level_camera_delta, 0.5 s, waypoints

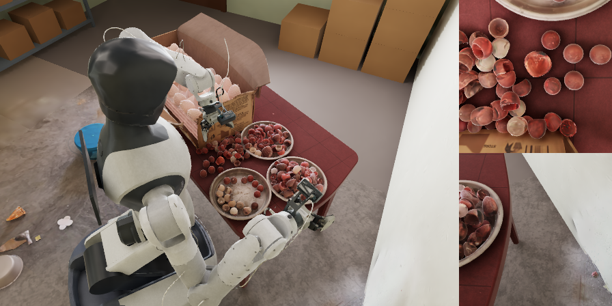R 279 836 518, 76 27 59, 60 3 -80, 126. L -43 931 915, 30 86 -42, -82 1 -57, 125. Camera 1123, 0 75 66, 100 0 0

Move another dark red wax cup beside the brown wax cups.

L521513548500499500501
